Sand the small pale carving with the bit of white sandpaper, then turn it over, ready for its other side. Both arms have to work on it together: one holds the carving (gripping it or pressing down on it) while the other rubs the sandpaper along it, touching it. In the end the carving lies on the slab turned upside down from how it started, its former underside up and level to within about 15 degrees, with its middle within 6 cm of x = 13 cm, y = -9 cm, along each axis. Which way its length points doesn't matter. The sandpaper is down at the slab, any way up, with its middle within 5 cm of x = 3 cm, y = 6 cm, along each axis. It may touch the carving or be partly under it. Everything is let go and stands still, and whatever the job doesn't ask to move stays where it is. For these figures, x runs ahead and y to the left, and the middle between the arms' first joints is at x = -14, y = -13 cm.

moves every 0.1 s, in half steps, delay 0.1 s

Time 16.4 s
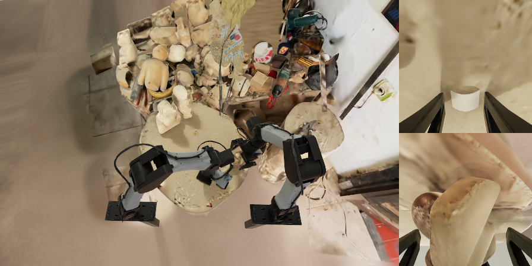C562 R544745338453586480542502409098 L511749320499600501451501413046

L497510499
L497510499
L497510499
L497506499
L497502499
R500498500498500501491 L497502499500496500491
R500498500498500501491 L497502499500498500491
R500498500498500501482 L496502499500498500482
R500498500500500500482 L496502499500498500482
R500498500500500500482 L496502499500498500482
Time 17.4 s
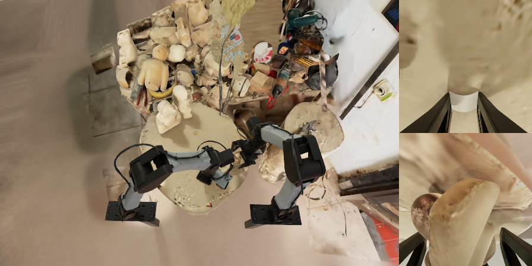C562 R544745338453586480542502409075 L512749320500600501451501413023

R500498500500500500482 L496502499501498502485
R500498500500500500482 L496502499501498502488
R500498500500500500482 L496502499501498502491
R500498500500500500491 L496502499501498502492
R500498500500500500491 L494502500501498502495
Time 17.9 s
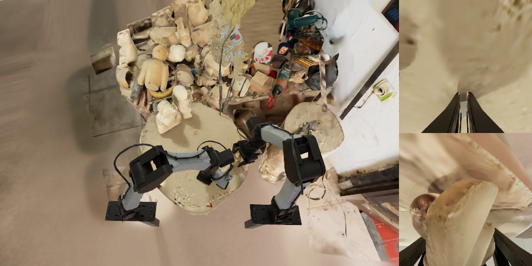C562 R544745338453586480542502409064 L512749320500600501451501413010

R500498500500500500491 L496502499501500502495
L496502499
L496502499
L496502499
L496502499
L496502499
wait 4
L498476501
L498452501498498501492
L509436508496488489492
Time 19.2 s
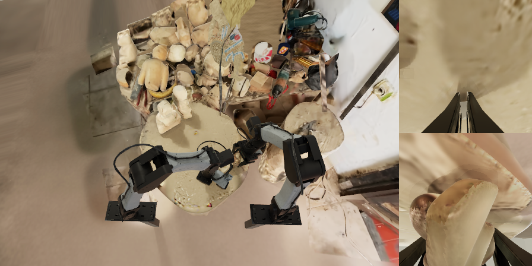C562 R545745338453586480542502409064 L511749320499600501452501412010

L525420517496480474492
L546412523499472458492
R499498503 L554410528499468452492
L558416527497468448492
R499498503 L561420524497468448492
